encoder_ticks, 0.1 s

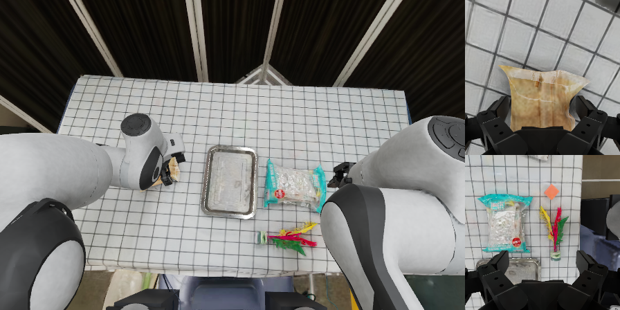R joints -1 -40 0 -154 1 112 46, 322 -251 300, -4 2 -100, -100 4 4, 85. L joints -1 21 -3 -139 4 160 18, 487 210 18, 0 0 -100, -94 -35 0, 85. Camera 210 -6 865, 37 -2 -93, 2 -100 3
2042,1592,2045,296,2059,3318,2573,85,2034,2292,2017,470,2088,3871,2247,85

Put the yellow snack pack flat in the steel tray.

2042,1592,2045,296,2059,3318,2573,85,2034,2292,2017,470,2088,3871,2247,65
